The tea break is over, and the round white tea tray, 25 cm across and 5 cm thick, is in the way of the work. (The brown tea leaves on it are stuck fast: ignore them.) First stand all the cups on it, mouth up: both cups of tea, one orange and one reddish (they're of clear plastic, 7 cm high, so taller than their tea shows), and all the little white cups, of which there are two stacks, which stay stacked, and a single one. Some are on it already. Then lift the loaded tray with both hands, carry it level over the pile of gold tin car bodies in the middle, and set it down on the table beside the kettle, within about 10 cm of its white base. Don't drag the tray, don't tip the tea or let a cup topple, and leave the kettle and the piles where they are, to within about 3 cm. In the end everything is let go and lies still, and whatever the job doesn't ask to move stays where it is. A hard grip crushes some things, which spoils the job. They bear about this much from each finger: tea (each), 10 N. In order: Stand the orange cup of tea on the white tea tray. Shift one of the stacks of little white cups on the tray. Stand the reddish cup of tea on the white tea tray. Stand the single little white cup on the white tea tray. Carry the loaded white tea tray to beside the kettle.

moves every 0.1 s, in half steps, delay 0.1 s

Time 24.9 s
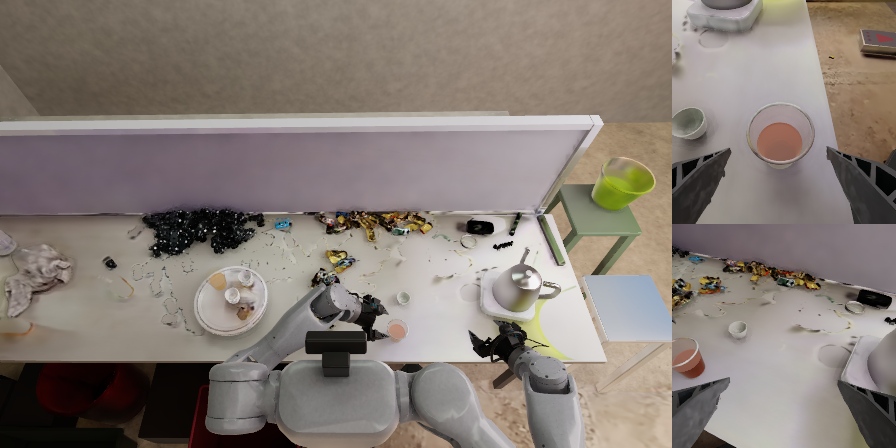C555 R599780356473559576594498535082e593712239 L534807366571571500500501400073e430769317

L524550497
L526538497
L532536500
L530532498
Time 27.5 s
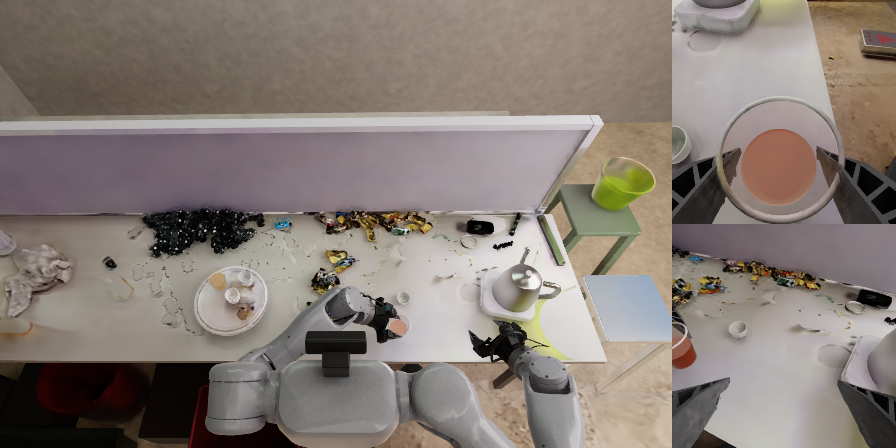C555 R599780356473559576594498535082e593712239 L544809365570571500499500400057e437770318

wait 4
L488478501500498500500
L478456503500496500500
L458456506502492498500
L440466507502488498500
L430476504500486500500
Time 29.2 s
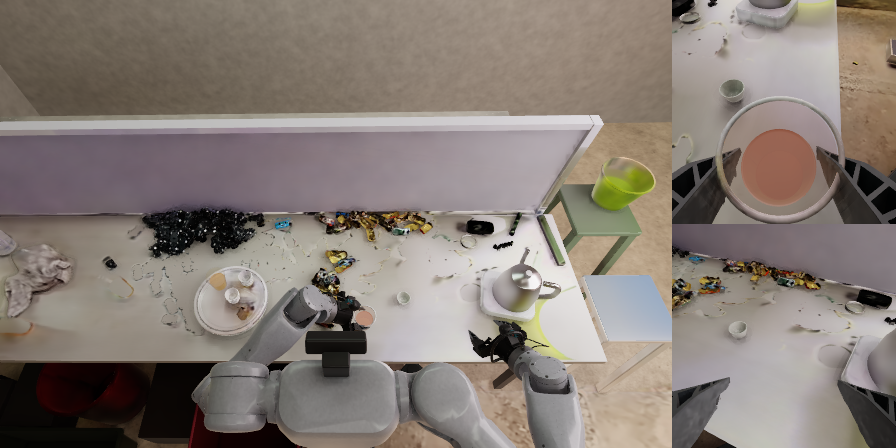C555 R599780356473559576594498535082e593712239 L514797368569571514519500402057e418768305

L450500503500490500500
L448502501500490500500
L438500503500488500500
L424504506500486502500
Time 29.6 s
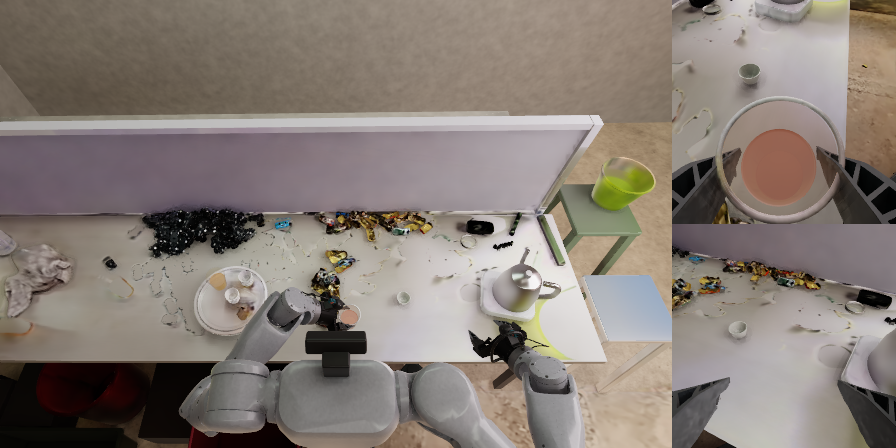C555 R599780356473559576594498535082e593712239 L502796369568570519527500404057e412766297

L450502501500490500500
L448502503500490502500
L438500503500488500500
L424502506500486500500
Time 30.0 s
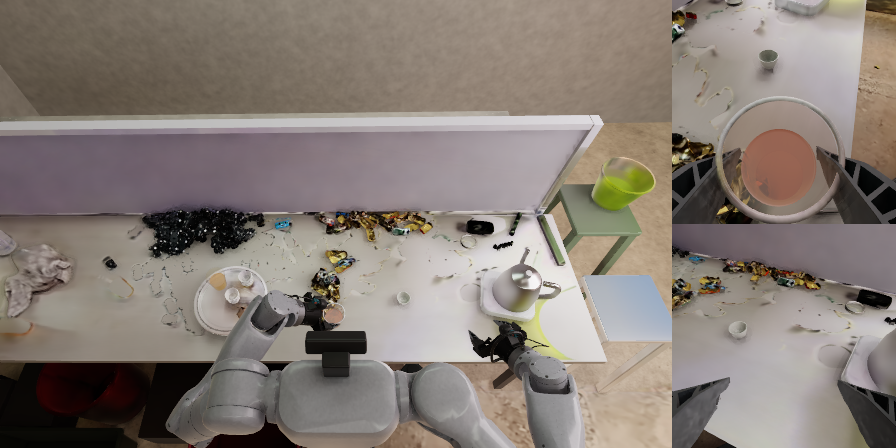C555 R599780356473559576594498535082e593712239 L490796370567570524535500406057e407764290

L448504501500490502500
L448504503500490502500
L438502505500488500500
L424504506500484502500
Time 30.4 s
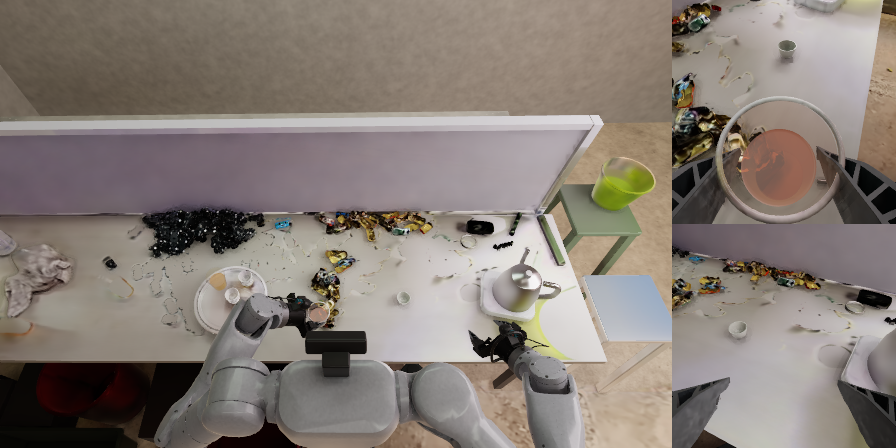C555 R599780356473559576594498535082e593712239 L478796371565570530542500409057e403760283

L448504501500490502500
L448504501500490500500
L436502503500488500500
L424506504498484502500
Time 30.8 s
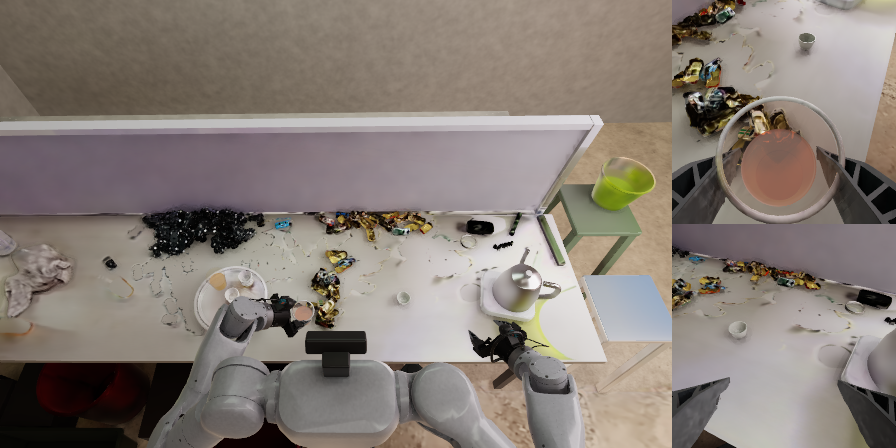C555 R599780356473559576594498535082e593712239 L467795372562570535549501413057e401757277

L448506501498490500500
L448508501498490500500
L434506502498486500500
L422506506500484502500
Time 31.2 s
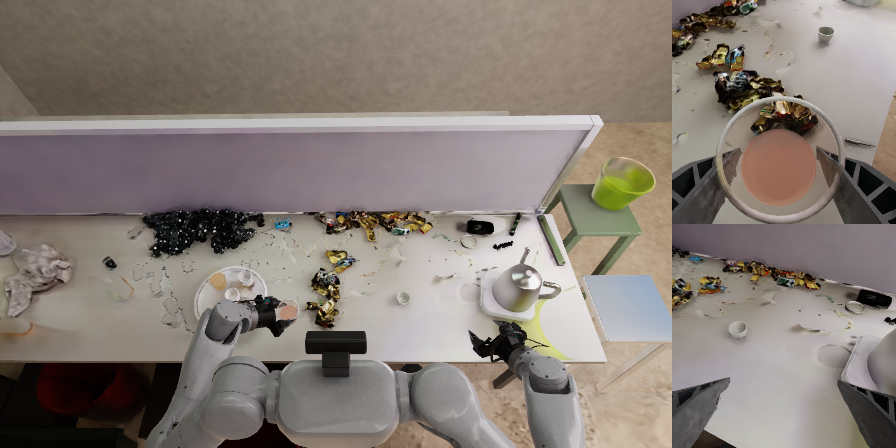C555 R599780356473559576594498535082e593712239 L455795373559570540556500417057e400755272

L448506503500490500500
L448508501498490500500
L436508503498488500500
L424508504498484500500
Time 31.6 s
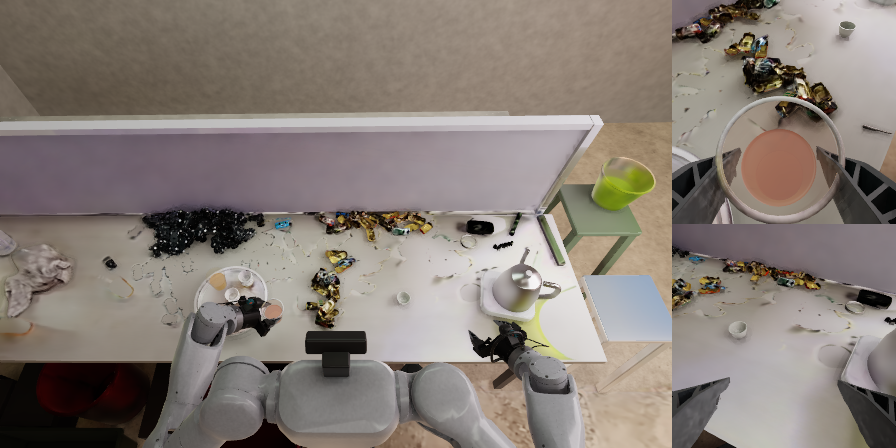C555 R599780356473559576594498535082e593712239 L442796374555570545563500422057e400753268

L448506501500488500500
L446506501500490500500
L434506502498488500500
L422508506498484500500
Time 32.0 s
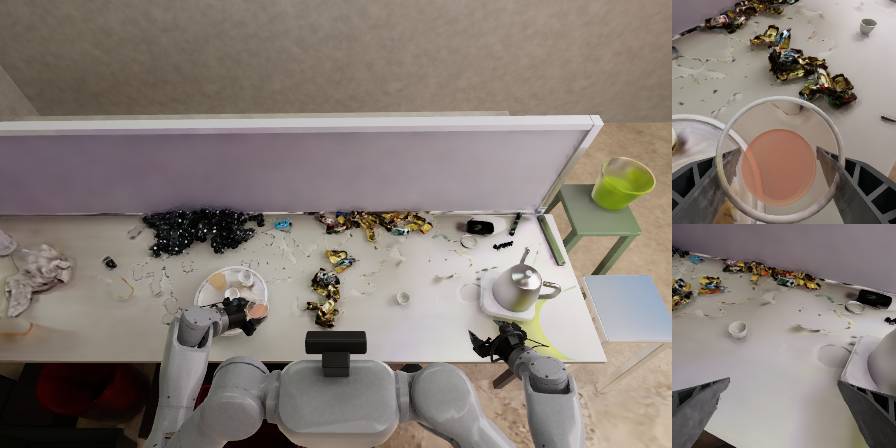C555 R599780356473559576594498535082e593712239 L430796375552570549569500427057e400752266

L448506503500490500500
L448508501500490500500
L436510503498488500500
L424512504498484500500
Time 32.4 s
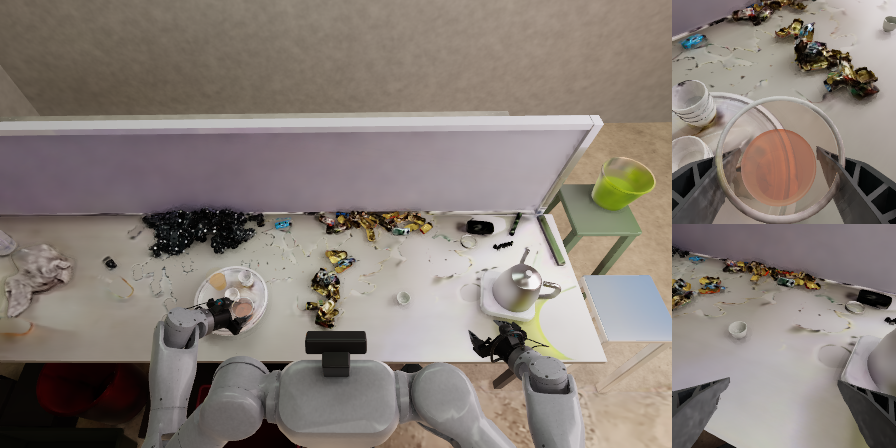C555 R599780356473559576594498535082e593712239 L418797376548570553574500433057e400752266

L448508503500490500500e504504502
L450512503500490500500
L446516503500488500500
L446518503500488500500
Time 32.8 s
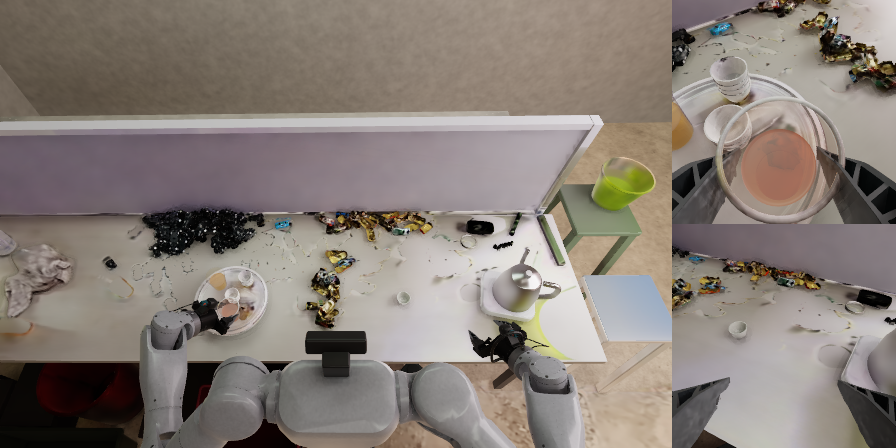C555 R599780356473559576594498535082e593712239 L407799376543570556579500439057e400752266

L456516504500492500500
L466512502500494500500
L478516501
L490520499
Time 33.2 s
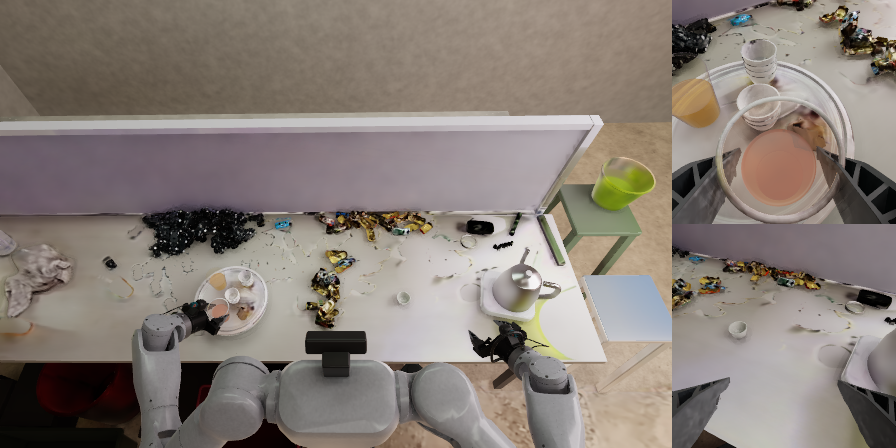C555 R599780356473559576594498535082e593712239 L399802377540570559582500443057e400753267

L494520500
L496518500
L496516500498498500500
L496516498
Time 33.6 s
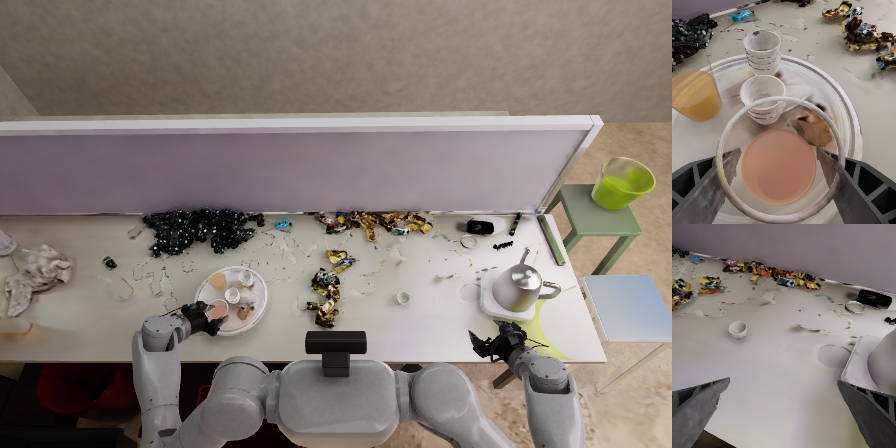C555 R599780356473559576594498535082e593712239 L398804377540570559582500443057e400753268

L496518498
L496516498
L498510500
L498506500
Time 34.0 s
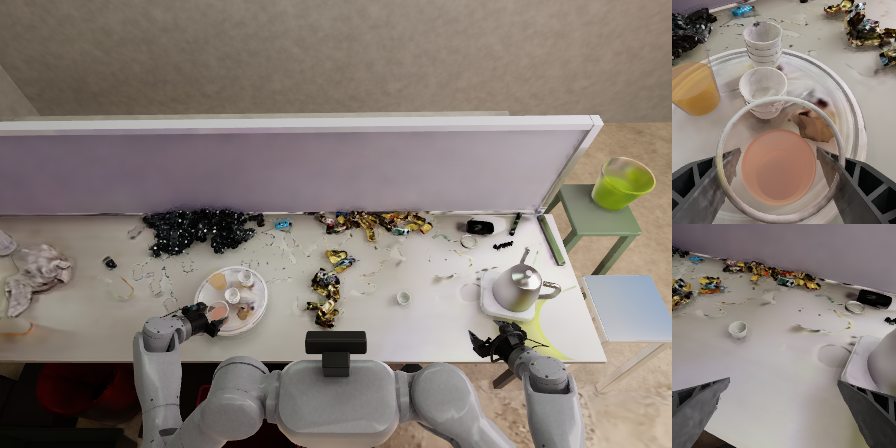C555 R599780356473559576594498535082e593712239 L398807377540570558583499444057e400753268

L498504500
L498504498
L498504498
L498504498
L498504498
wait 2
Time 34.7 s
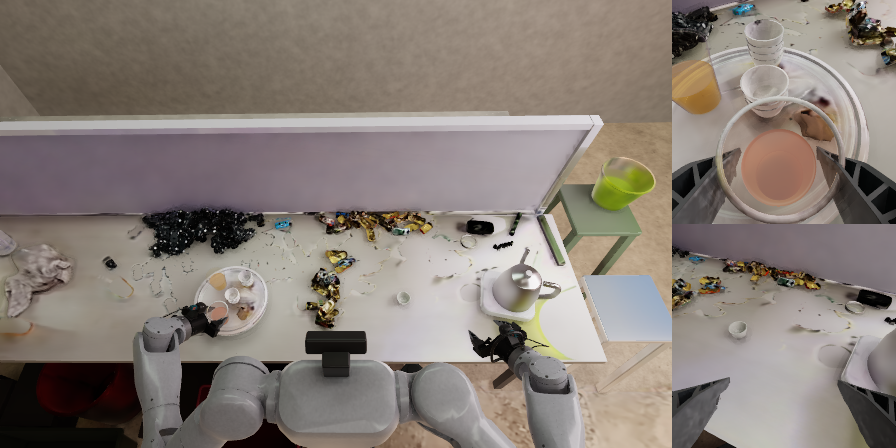C555 R599780356473559576594498535082e593712239 L397807377540571558583499444057e400754268

hold
L500500500500498500516
L500500500500498500516
L502500500500500500510
hold
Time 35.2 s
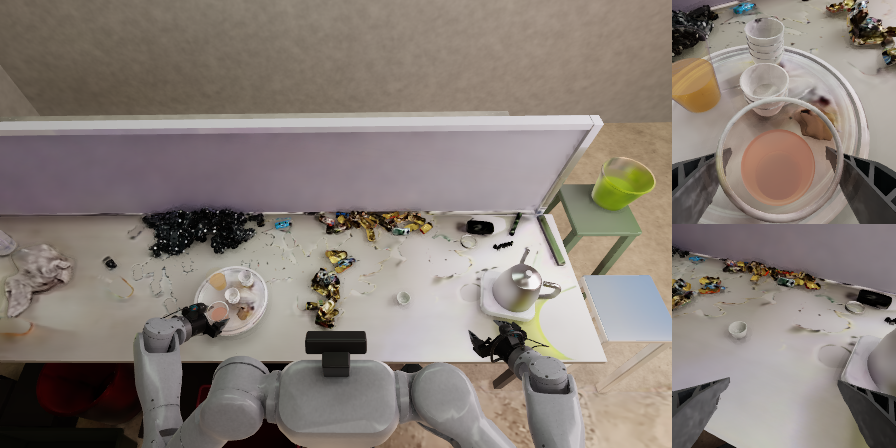C555 R599780356473559576594498535082e593712239 L397808377540571559583499445072e401754268

hold
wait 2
L493484488
L483470477
L476444467
